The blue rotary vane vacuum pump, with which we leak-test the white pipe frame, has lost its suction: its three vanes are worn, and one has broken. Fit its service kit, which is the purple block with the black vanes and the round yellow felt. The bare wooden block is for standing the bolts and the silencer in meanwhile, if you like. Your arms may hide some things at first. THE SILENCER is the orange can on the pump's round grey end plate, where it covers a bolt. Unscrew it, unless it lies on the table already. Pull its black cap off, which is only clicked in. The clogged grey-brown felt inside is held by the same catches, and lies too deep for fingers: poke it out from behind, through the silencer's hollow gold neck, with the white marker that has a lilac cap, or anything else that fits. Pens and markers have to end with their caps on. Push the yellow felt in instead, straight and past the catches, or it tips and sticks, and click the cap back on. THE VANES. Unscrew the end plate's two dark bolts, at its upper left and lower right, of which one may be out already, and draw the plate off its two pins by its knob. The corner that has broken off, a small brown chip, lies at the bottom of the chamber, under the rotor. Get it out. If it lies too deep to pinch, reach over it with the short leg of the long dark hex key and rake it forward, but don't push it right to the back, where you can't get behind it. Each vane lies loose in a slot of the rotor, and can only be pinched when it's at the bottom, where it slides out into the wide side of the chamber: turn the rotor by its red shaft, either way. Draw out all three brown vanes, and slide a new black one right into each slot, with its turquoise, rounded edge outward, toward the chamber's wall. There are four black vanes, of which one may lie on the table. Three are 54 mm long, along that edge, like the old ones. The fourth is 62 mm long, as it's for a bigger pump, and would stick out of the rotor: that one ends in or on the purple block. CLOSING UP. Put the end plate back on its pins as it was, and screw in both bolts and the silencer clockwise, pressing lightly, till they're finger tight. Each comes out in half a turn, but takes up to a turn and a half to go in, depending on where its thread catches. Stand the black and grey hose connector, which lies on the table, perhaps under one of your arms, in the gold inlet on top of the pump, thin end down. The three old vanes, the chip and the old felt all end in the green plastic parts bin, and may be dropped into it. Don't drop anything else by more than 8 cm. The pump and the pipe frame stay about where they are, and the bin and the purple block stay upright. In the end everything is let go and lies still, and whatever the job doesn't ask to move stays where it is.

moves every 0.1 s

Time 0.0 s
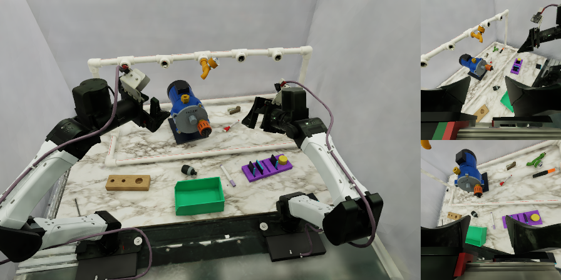C544 R539651430463542583590539521086 L461616409564509576575515435087

R491502512504502503500
R483503524508503506500
R473509531512504507500
R470509535516506509500
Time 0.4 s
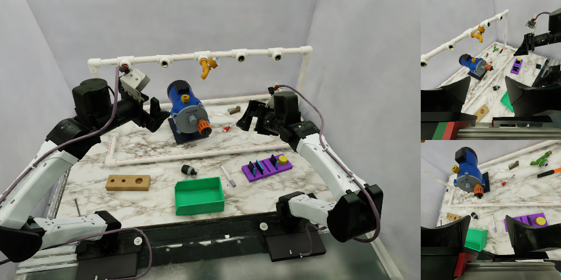C544 R534657433462540583589539522086 L461616409564509576575515435087

R470504535518508510500
R471502531520509511500
R472501529520509511500
R472504524519509511500
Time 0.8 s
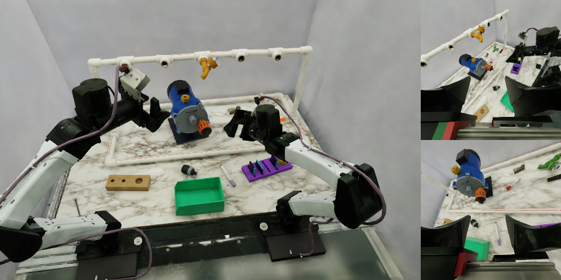C544 R523667439463530588589539524086 L461616409564509576575515435087

R473506519518508511500
R474506515518508511500
R475506512517507511500
R475507509516507511494
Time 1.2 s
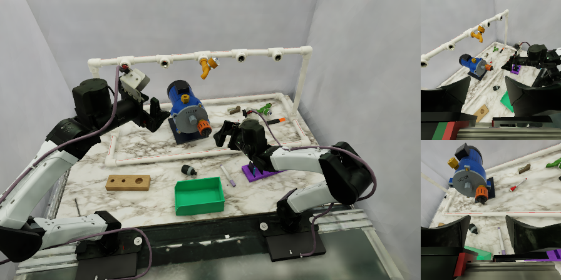C544 R515678441464523590589538525086 L461616409564509576575515435087

R476507507515506510494
R477508505515505510495
R477508505513505512500
R477507507512505514500
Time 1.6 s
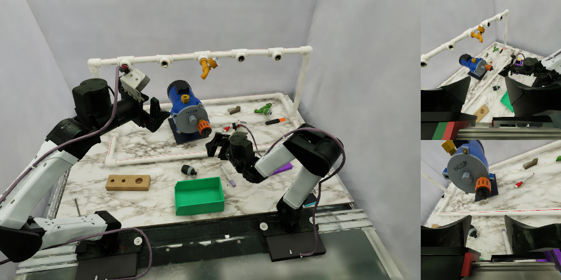C544 R507690441465517592589537526081 L461616409564509576575515435087

R480502507511504515500
R485490514508504522500
R489479520506504528500
R492474518505503526500
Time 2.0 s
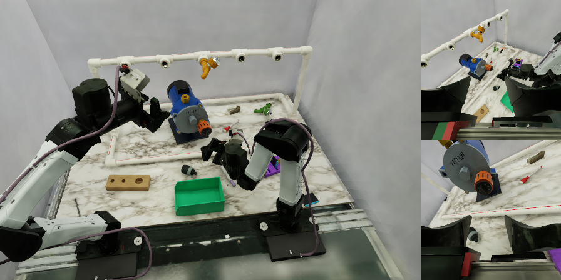C544 R502696443467511594585546525081 L461616409564509576575515435087

R490474521503502526500
R489477520502501525500
R488481520500500524500
R490485514500499518500
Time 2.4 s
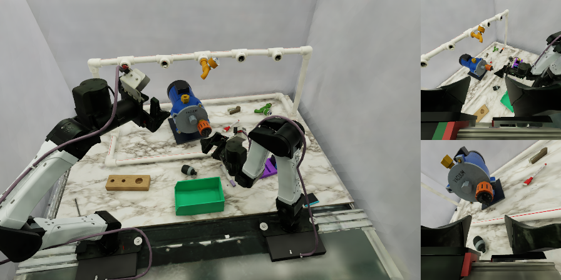C544 R501694448469505595577560522081 L461616409564509576575515435087

R491486512500499516500
R491486511501499515500
R491487514501499515500
R492489514501499515500
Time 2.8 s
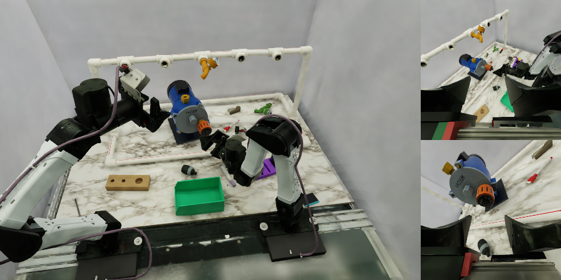C544 R500693450468504595570568521081 L461616409564509576575515435087

R492488514500499515500
R492487511501499513500
R493487508502499511500
R494489506502499508500
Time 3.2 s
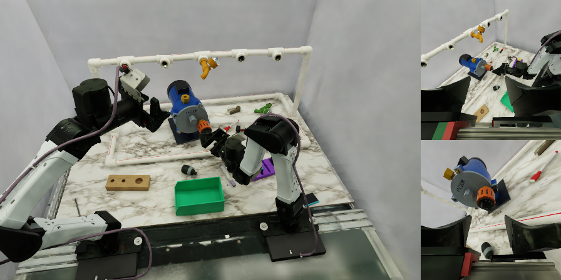C544 R499693452468503595565574520081 L461616409564509576575515435087

R496490505502499506500
R496489505502499505500
R496489505503499505500
R497490505503499504500
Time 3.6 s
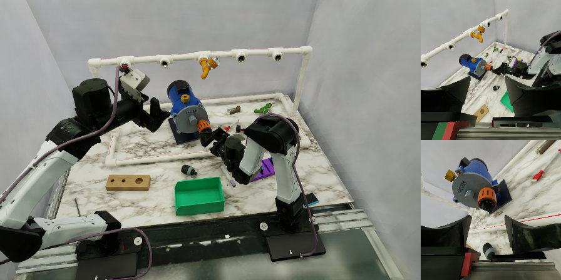C544 R499692453468502595563575520081 L461616409564509576575515435087

R498493503502500503500
R499498501
hold
hold
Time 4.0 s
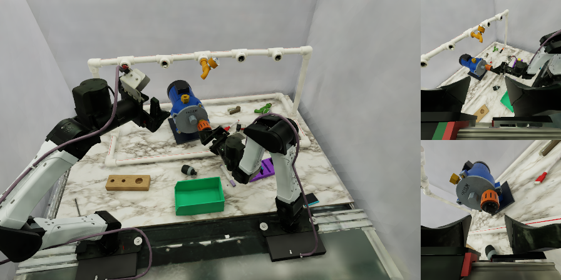C544 R498690454468499595561576522081 L461616409564509576575515435087

hold
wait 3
R499501504498500504500
R498503508497499507500
R497504511496499511500
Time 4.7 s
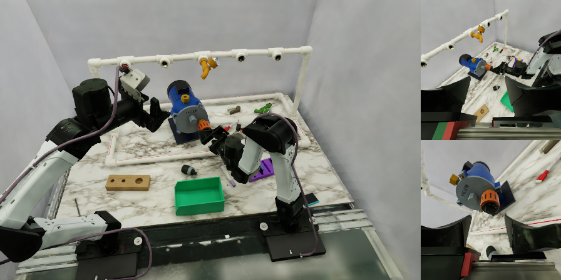C544 R497690454468499595559578521081 L461616409564509576575515435087

R498505513495498514500
R496502514496498512500
R495498514497498509500
R494496512499498506500
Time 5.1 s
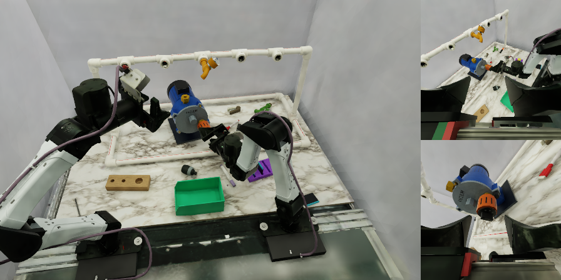C544 R497691460468498595549585518081 L461616409564509576575515435087

R495499510499498503500
R496505508498498501500
R497507508497498499500
R497506508497499499500
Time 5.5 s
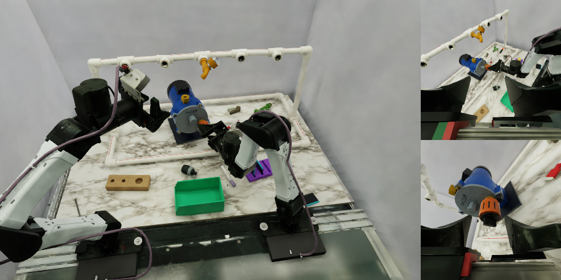C544 R495690463467496594546587519081 L461616409564509576575515435087

R497506509497499498500
R498507506497499498500
R499509504497499497500
R500510501497499497500
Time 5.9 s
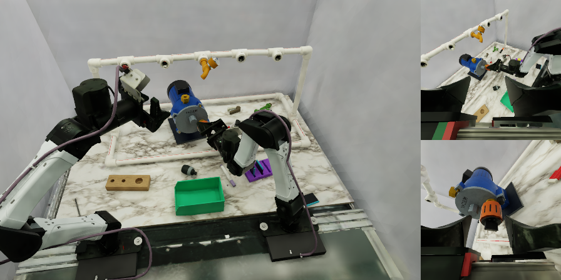C544 R494689464467496594546587519081 L461616409564509576575515435087

R500509500497499498500
R501508500497499498500
R501508500498499498500
R501507500498499498500
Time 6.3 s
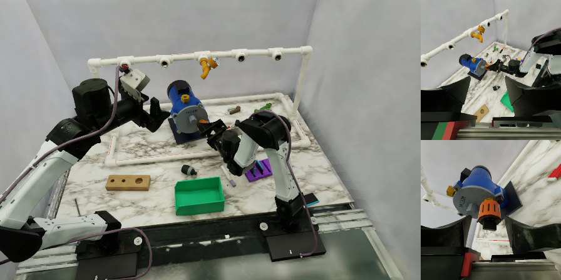C544 R494691464467498594546587518081 L461616409564509576575515435087

R501505500
R500503500
hold
hold
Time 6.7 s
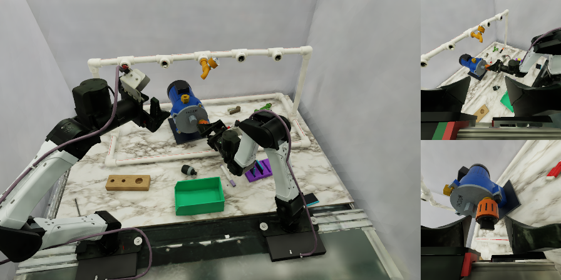C544 R494692464466499594547586518081 L461616409564509576575515435087

hold
hold
R501499500500501500460
R501499500500501500460
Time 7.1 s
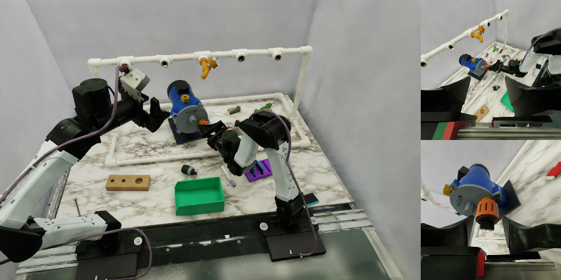C544 R494692464466500594547586517068 L461616409564509576575515435087

R501499500500501500460
R501500500500501500460
R501500500500501500460
R501500500500500500460
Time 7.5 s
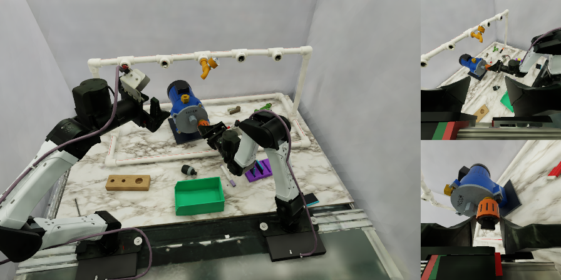C544 R494692464466499594547587518053 L461616409564509576575515435087

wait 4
R500500500507501480490
R500500499515501460490
R500499499521502442490
R501499500525503431490
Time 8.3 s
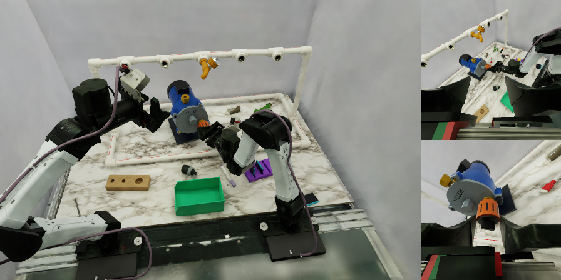C544 R494692464466499594570566527053 L461616409564509576575515435087

R501499500527503426490
R501499500527503424490
R501499500527503424490
R501499500527503423490
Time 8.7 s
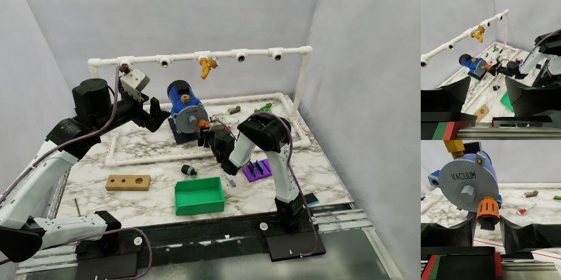C544 R494692464467499594594500533053 L461616409564509576575515435087

R501499500527502423490
R500499500527502424490
R500499500528502425490
R499499499528502425490
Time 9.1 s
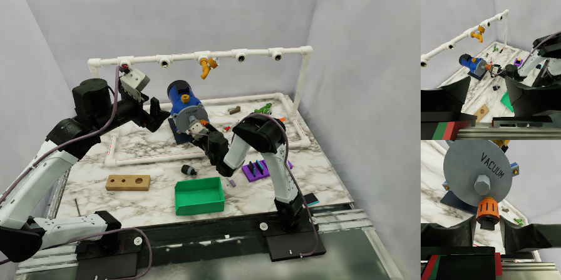C544 R494691464467500594574439526053 L461616409564509576575515435087

R499500499528501425490
R499500499528502425490
R500500496520501445490
R500500493512501466490
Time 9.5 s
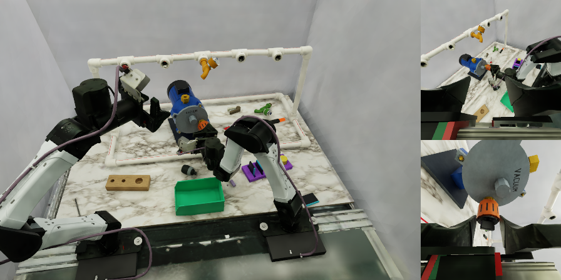C544 R494692464467499594518402506053 L461616409564509576575515435087

R501500493506500483490
R501500490503500492490
R502501488502500496490
R502500489
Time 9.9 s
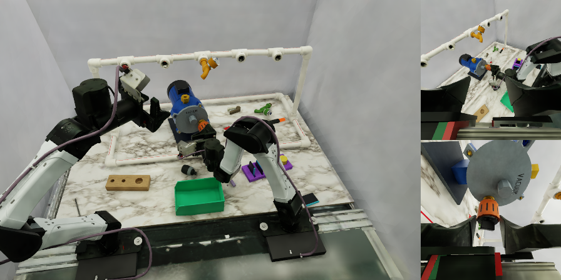C544 R494691463467500595504400501053 L461616409564509576575515435087

R501500491
R501500493
R499499494
R500499495
R500499495
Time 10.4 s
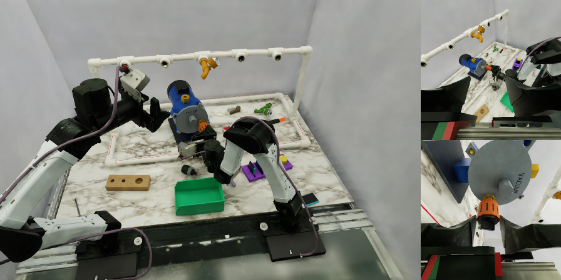C544 R495692462468500595503400501053 L461616409564509576575515435087

R499499495
R499498497
R499496499
R499495501
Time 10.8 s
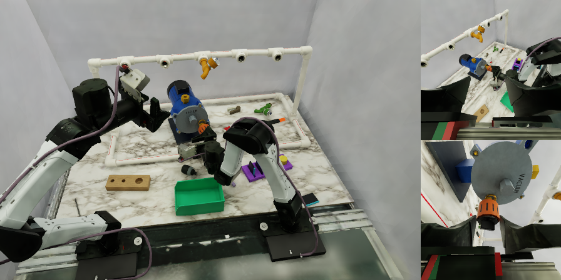C544 R495693460467501594502400502053 L461616409564509576575515435087

R500496501
R500496501
R500496501
R500496501
R500497501
R500498501
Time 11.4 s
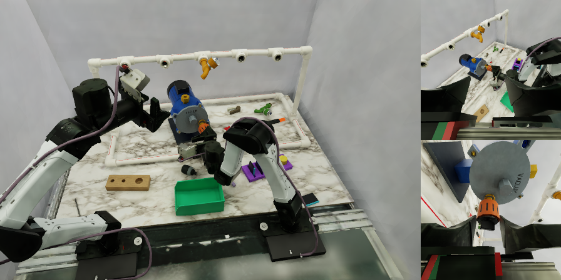C544 R495692460467500594503400501053 L461616409564509576575515435087

hold
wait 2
R502500494 L499512505504503502500
R504500488 L498523510508505505500
R505499487498500505490 L498535514512508507500
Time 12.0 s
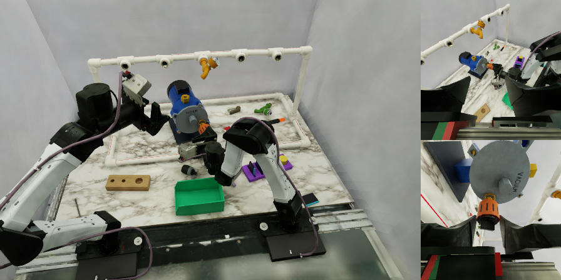C544 R495693459467501594502400502053 L460623411563512576574517436087

R504498488497500509490 L501532514516512508500
R503492492497500512490 L504519510518513506500
R504488492496500517490 L506514510521515506500
R504486491495500520490 L507514510523516506500
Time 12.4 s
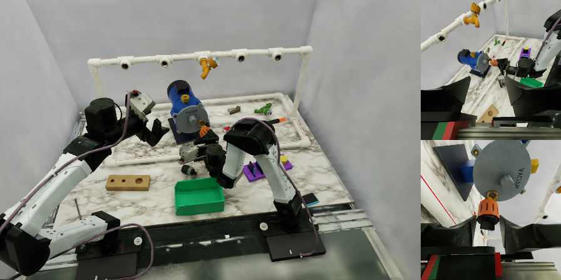C544 R496694457467502594508400505053 L458636416567512573569527432087

R503487491495500520490 L506513509522515506500
R503490490494500521490 L505516510522515506500
R503493490492500521490 L506515511523516507500
R504495490492500519490 L505517511521514507500
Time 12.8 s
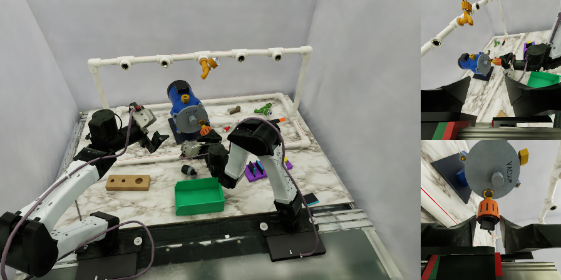C544 R497691454466499594529405510053 L458647421575506566558542431087

R504494490492500520490 L505521512521515508491
R504496490492500520490 L505521511522515508491
R504499490491500517490 L504518510521514507493
R503499490491500518490 L504520510522514507500
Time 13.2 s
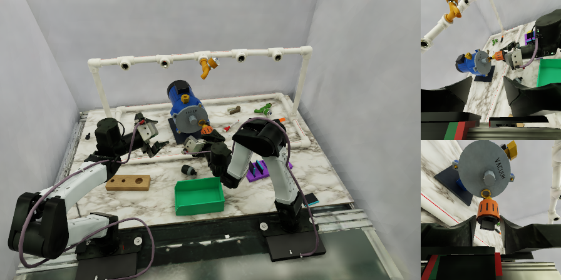C544 R498688452467498594547413515053 L457659426581505559548554431078

R503499490490500518490 L504521511523515508500
R503499490491499517490 L503520510522513508500
R500501491488499516490 L502522510522513508500
R496503492486499515490 L502521509523514508500
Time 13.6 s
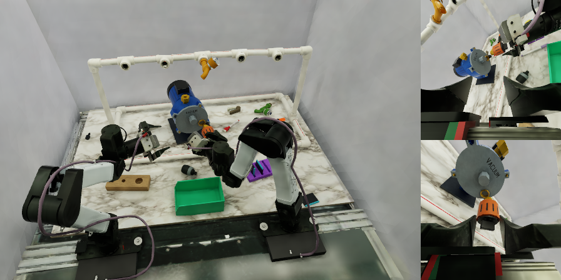C544 R499687450466498594561424521053 L457671431586504551537565434078

R494504493485498513490 L502519509522513508500
R492506493483498512490 L501523509522513508500
R490507494482497512490 L502523509523514509500
R489506495483497510490 L501522508522513508500
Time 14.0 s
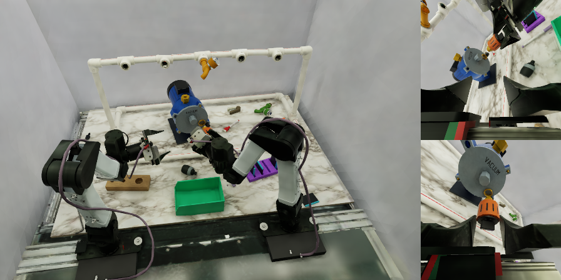C544 R498687449466506594570436530053 L457682435590504543525576440078

R485504496482496512490 L507523511521513508500
R483503496481496513490 L513518514522513508500
R485503496483496511490 L515510516521511506500
R485503495482496512490 L523501516517508504500
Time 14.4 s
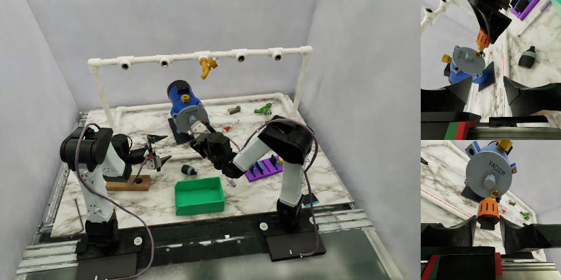C544 R494687448462514591576448540053 L457692439593506537516583447078

R487503495481496512490 L531493512513506502500
R489502496483497511490 L532490510510505501500
R488500497481497512490 L520492509506502501500
R486499496480497514490 L507496509504499500500
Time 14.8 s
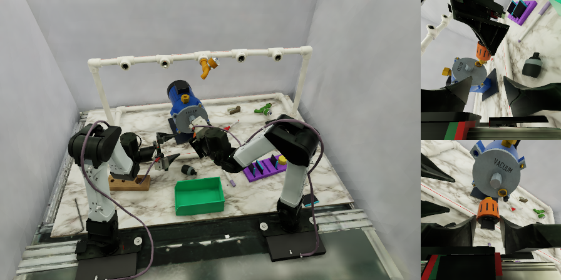C544 R490688446456524587580465550053 L466691441595504531511588454078

R484499495477496516490 L501497507
R484498494476496518490 L502497506
R489498495481497513490 L502497505
R489497494482497512490 L502497505
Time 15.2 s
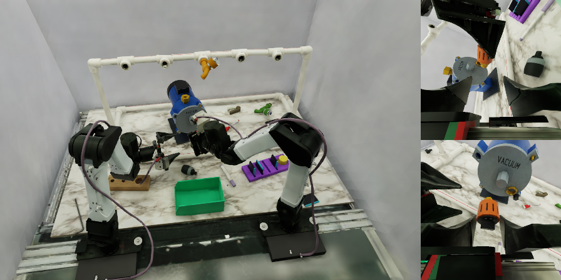C544 R486689446450533580582487556053 L466691442595504532512589455078

R490497494484497511490 L502497504
R489494495484497512490 L502498503
R489492496485497513490 L502499501
R489490496485497513490
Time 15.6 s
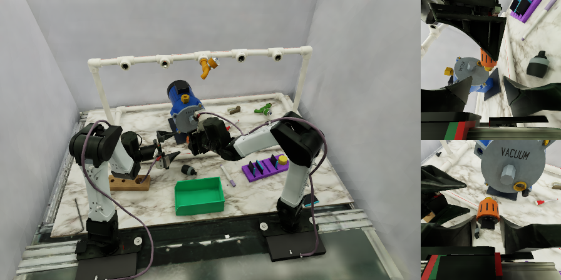C544 R484690445446538575581501558053 L467690443595503532512589456078

R488490495485497513490
R490490496488498510490
R493491497492498507490
R496492498495499504490
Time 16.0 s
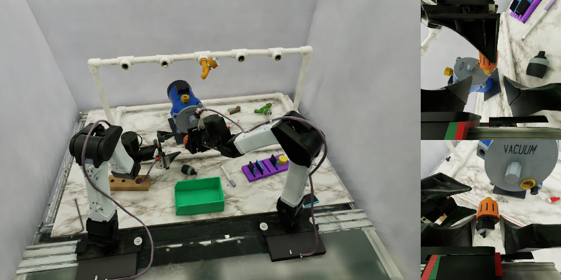C544 R481690443440541569579516559053 L467691443595503532512589456078

R498493500497499503490
R499492501
R500491502
R500491502
